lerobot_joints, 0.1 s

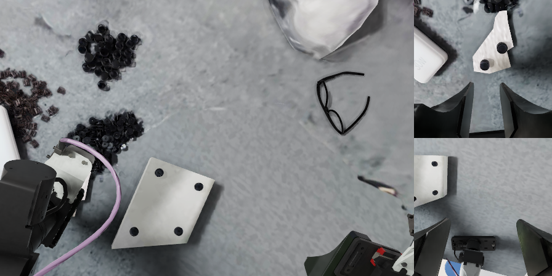R joints -11 85 111 -88 -5 -10, 271 -224 316, 48 0 -88, 0 -100 0, 87. L joints 3 66 42 -44 5 12, 222 184 83, 39 -7 -92, -17 -98 0, 35. Camera 285 110 749, 21 -22 -95, 29 -92 28
{"right_j1.pos": -11.4, "right_j2.pos": 84.7, "right_j3.pos": 110.8, "right_j4.pos": -87.7, "right_j5.pos": -5.3, "right_j6.pos": -9.8, "right_grip.pos": 100, "left_j1.pos": 2.8, "left_j2.pos": 65.7, "left_j3.pos": 42.2, "left_j4.pos": -43.9, "left_j5.pos": 4.7, "left_j6.pos": 11.9, "left_grip.pos": 40}

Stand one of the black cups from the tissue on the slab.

{"right_j1.pos": -11.4, "right_j2.pos": 84.7, "right_j3.pos": 110.8, "right_j4.pos": -87.7, "right_j5.pos": -5.3, "right_j6.pos": -9.8, "right_grip.pos": 100, "left_j1.pos": 3.0, "left_j2.pos": 66.4, "left_j3.pos": 41.8, "left_j4.pos": -42.8, "left_j5.pos": 5.2, "left_j6.pos": 12.0, "left_grip.pos": 39}
